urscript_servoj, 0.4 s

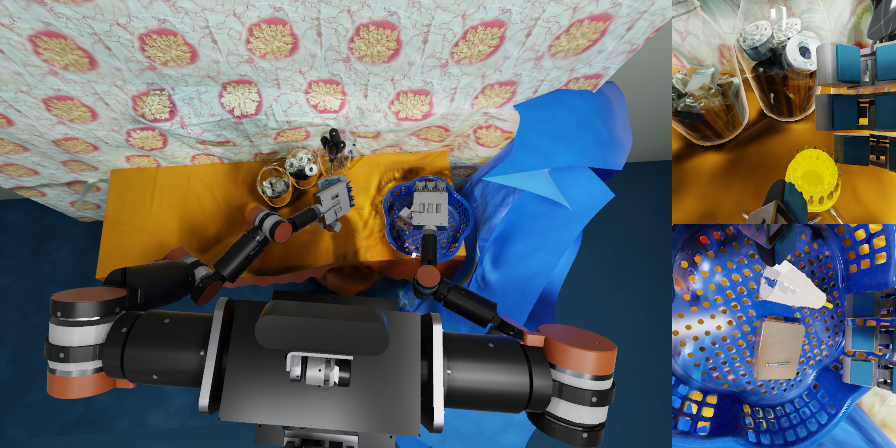R joints 114 -88 21 71 -62 -66 -95, 462 -260 93, -5 -15 -99, -81 59 -5, 67, tips -99 -55 142, -118 -138 144, -91 -155 141, -63 -170 138. L joints -110 -103 -58 61 -26 -22 -103, 487 65 65, 37 66 -66, 88 -48 2, 18, tips -99 65 136, -100 116 136, -58 105 114, -31 117 105. Camera 36 -15 1238, 31 2 -95, 7 -100 0
servoj([1.9913, -1.5410, 0.3588, 1.2413, -1.0847, -1.1540, -1.6621]) # right
rq_move(134) # right
set_thumb([-0.099, -0.055, 0.142]) # right
set_index([-0.118, -0.138, 0.144]) # right
set_middle([-0.091, -0.155, 0.141]) # right
set_ring([-0.063, -0.170, 0.138]) # right
servoj([-1.9202, -1.7926, -1.0066, 1.0591, -0.4490, -0.3906, -1.7983]) # left
rq_move(224) # left
set_thumb([-0.099, 0.065, 0.136]) # left
set_index([-0.100, 0.116, 0.136]) # left
set_middle([-0.058, 0.105, 0.114]) # left
set_ring([-0.031, 0.117, 0.105]) # left

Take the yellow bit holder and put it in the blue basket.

rq_move(129) # right
set_thumb([-0.099, -0.056, 0.142]) # right
set_middle([-0.090, -0.155, 0.141]) # right
servoj([-1.9339, -1.7912, -0.9884, 1.0710, -0.4135, -0.4047, -1.8612]) # left
rq_move(226) # left
set_index([-0.099, 0.116, 0.136]) # left
set_middle([-0.058, 0.104, 0.114]) # left
set_ring([-0.031, 0.116, 0.104]) # left
